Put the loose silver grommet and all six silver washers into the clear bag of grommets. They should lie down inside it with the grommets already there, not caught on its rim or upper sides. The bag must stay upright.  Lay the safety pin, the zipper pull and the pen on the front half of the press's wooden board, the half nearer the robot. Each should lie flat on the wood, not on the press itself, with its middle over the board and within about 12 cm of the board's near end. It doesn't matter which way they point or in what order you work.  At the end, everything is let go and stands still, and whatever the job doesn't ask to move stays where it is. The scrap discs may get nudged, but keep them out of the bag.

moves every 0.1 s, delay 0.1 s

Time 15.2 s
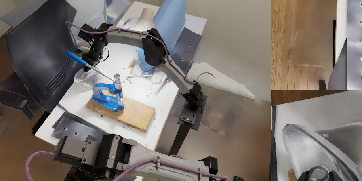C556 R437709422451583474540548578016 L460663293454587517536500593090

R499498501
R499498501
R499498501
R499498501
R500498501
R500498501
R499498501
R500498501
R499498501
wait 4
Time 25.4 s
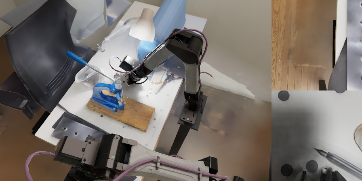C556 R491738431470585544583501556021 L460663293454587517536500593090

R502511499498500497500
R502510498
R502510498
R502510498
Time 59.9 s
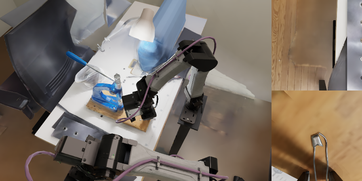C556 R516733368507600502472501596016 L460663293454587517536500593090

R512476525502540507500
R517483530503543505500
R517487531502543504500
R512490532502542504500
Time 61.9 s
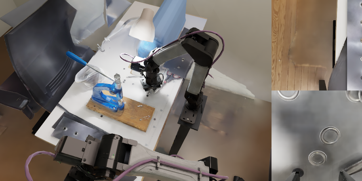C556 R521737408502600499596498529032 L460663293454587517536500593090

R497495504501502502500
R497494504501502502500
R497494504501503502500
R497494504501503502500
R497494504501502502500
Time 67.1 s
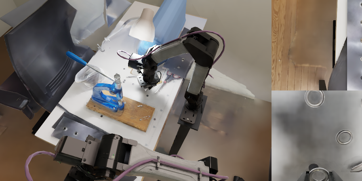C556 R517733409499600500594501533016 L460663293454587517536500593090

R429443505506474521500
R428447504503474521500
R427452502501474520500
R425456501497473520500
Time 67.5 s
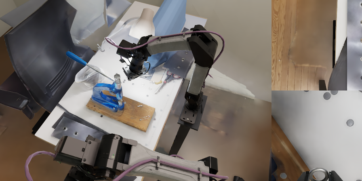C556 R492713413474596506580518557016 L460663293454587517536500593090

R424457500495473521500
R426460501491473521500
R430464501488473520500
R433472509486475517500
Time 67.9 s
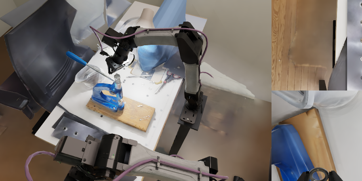C556 R470703414458591495562533571016 L460663293454587517536500593090

R436478513485477515500
R447489514488483510500
R458498512492488505500
R471509504498493500500
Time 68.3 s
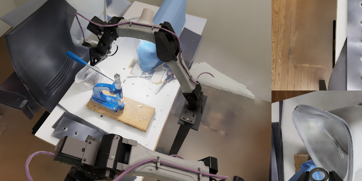C556 R446699424448582475541549577016 L460663293454587517536500593090

R477516499502497497500
R486522493506499495500
R487523490509500494500
R490519489509501495500
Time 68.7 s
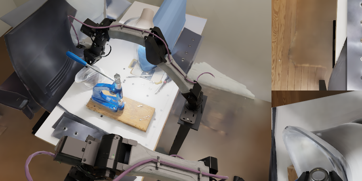C556 R440706425452584476541546579016 L460663293454587517536500593090

R492516492508502495500
R495513495506502497500
R496512496504502497500
R497508496
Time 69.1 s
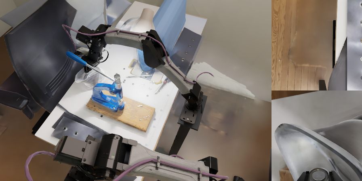C556 R439711421457588481543538582016 L460663293454587517536500593090

R495503496501500501500
R496501497
R495500498
R494497498
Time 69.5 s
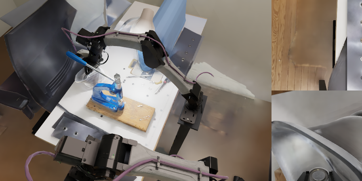C556 R439713421459590482545536582016 L460663293454587517536500593090

R494496498
R494496498
R495496498
R497497498
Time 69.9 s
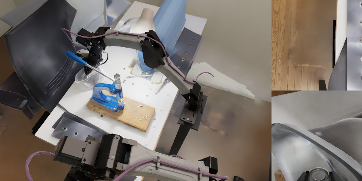C556 R438713421458589483544536582016 L460663293454587517536500593090

R498497498
R499498499
R500498499
R500498499
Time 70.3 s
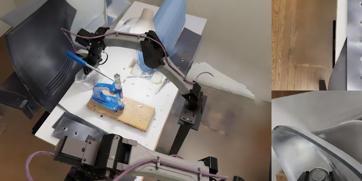C556 R438712420457589483544537582016 L460663293454587517536500593090

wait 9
R500499500499500500514
R500499500500500500505
hold
hold
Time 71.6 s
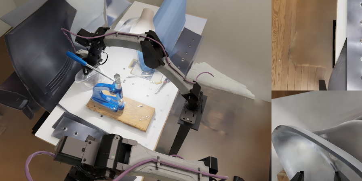C556 R438712420457589482544537582025 L460663293454587517536500593090

hold
hold
hold
R501487497494497503500
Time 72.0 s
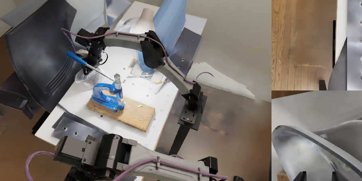C556 R438712420457589482544537582021 L460663293454587517536500593090

R501476493487494506500
R501461503487494511500
R501453515489496515500
R506462526496500514500
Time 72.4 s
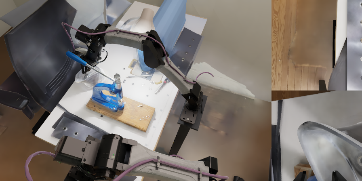C556 R437705418453584473538547580021 L460663293454587517536500593090

R509466528502503512500
R517471516510503509500
R523476508515504507500
R539488493520503500500
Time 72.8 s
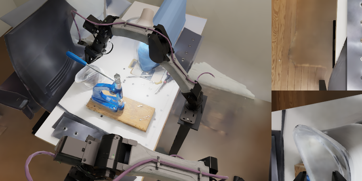C556 R443699426446580474539550577021 L460663293454587517536500593090

R550497487524503496500
R559506482523501493500
R563513482522499491500
R564519489519498491500
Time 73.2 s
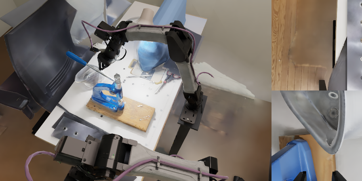C556 R462700417453588488543534584021 L460663293454587517536500593090

R565524492517498490500
R566527496515496489500
R566527497514495489500
R567529500512493488500
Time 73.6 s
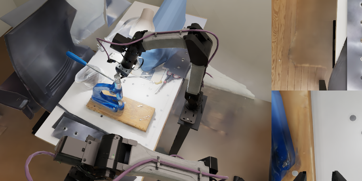C556 R485708410466594498544518588021 L460663293454587517536500593090

R568531502510492487500
R567533510508492485504
R567535515506492484500
R558535521504495484507
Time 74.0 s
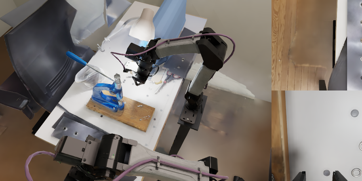C556 R504717408477597501539508592022 L460663293454587517536500593090

R549536522503496485505
R529533519502498490507
R515534515501500493500
R506530509500500495500
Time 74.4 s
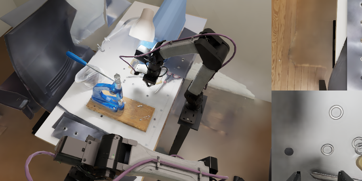C556 R520728414491600502539501592032 L460663293454587517536500593090

R503525505500500496500
R504516503500499496500
R507511501500499496500
R509508500500500496500
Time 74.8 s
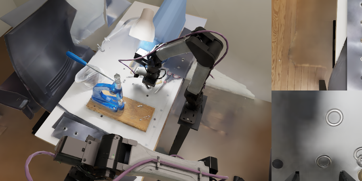C556 R520734415493600501540501592033 L460663293454587517536500593090

R509507500500500496500
R509507500500500496500
R509506501500500496500
R509506501500500496500
R509506500500500496500
R507506500500499497500
R505504500
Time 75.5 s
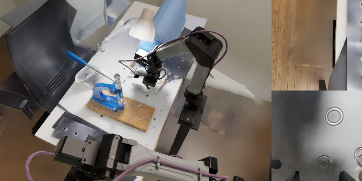C556 R521735415495600501539501592033 L460663293454587517536500593090

R503502501
hold
hold
hold
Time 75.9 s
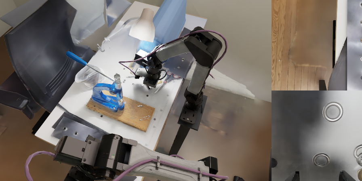C556 R522735415496600502539500592033 L460663293454587517536500593090

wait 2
R497505502500500501500
R493511505501500503500
R495514504501500502500
R498514503500501501500
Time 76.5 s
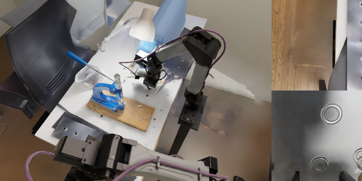C556 R522737416496600502539500592033 L460663293454587517536500593090

R499509501
R500507500500500500500
R500504499
hold
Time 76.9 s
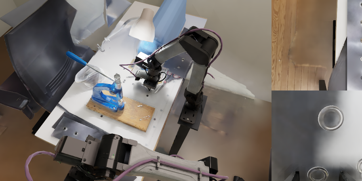C556 R522741416496600502539500592033 L460663293454587517536500593090

R501502498
R501502498
R501502498
R501502498
R501502498
R501502498
R501502498
R501502498
R501502498499500499478
R501502498499500499478
R501502499499500499488
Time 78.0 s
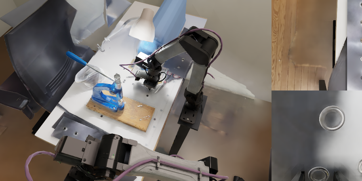C556 R522741416496600502539500592020 L460663293454587517536500593090

R501502499499500499495
R500502499500500499495
R500502499500500499495
R500502499500500499505
hold
R501502500
R501502500
R501502500
R501502500
R501502500
R501502500
R505496496498502498500
R509491493496503496500
R500477490497505500500
R490464488499507504500
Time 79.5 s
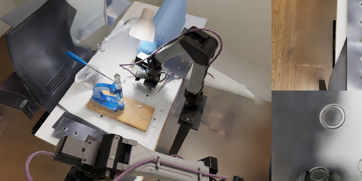C556 R522741416496600501539500592016 L460663293454587517536500593090

R464449488502508515500
R443441485504508523500
R433443484500507524500
R431446484497506522500
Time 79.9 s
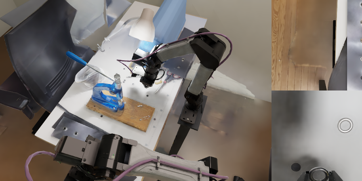C556 R513728412485599504543502590016 L460663293454587517536500593090

R430449489493505519500
R430452491491503516500
R430457495488502514500
R431458496486501513500
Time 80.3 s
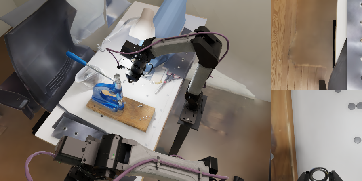C556 R494715410469595503544512589016 L460663293454587517536500593090

R431460499483500513500
R431460501481499512500
R433464506478499511500
R435467511476498510500
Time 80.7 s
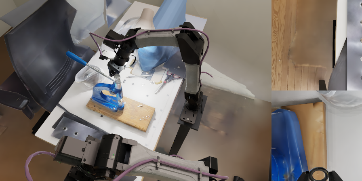C556 R469703413456589490541530586016 L460663293454587517536500593090

R441476518477499509500
R445482520479498507500
R457493515486499504500
R466500510492499502500
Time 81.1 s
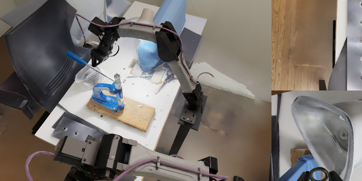C556 R447699423448582476538547580016 L460663293454587517536500593090

R478510500498500498500
R480516496502501496500
R485520490505501495500
R487521487507502494500
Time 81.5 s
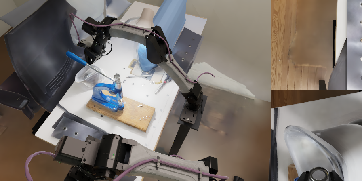C556 R440704427450583475540547579016 L460663293454587517536500593090

R491516488507502495500
R493514491507503495500
R495513494505502496500
R497512495503502497500
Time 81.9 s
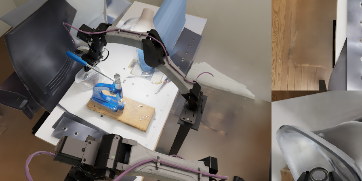C556 R438709422456588481543539581016 L460663293454587517536500593090

R497508495
R496504495500501500500
R494499495
R494498495
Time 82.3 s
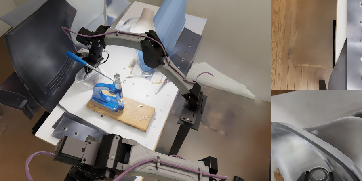C556 R439712422459590482545536582016 L460663293454587517536500593090

R494498495
R494498496
R494496496
R494496497
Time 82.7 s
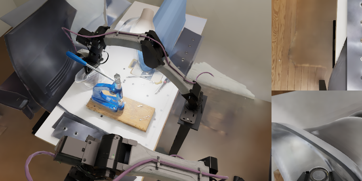C556 R439713421459589482545537582016 L460663293454587517536500593090

R496496498
R497497499
R498497500
R498497501
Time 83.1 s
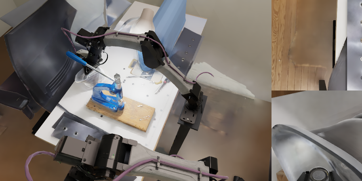C556 R438713420458589482545537581016 L460663293454587517536500593090

R499498500
R499498500
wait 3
R500499500500499500514
R500499500500499500505
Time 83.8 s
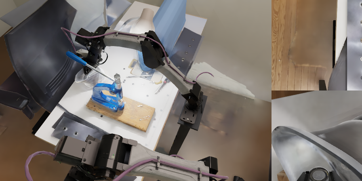C556 R438712421458589483545537581016 L460663293454587517536500593090

hold
R502503499
R503504499
R503504499
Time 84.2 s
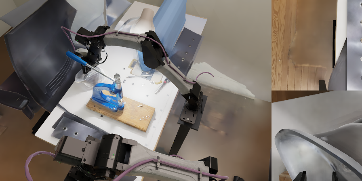C556 R437711421456588483544537582021 L460663293454587517536500593090

R502504499
R502492495493496502500
R501480491487493506500
R501463503487494512500
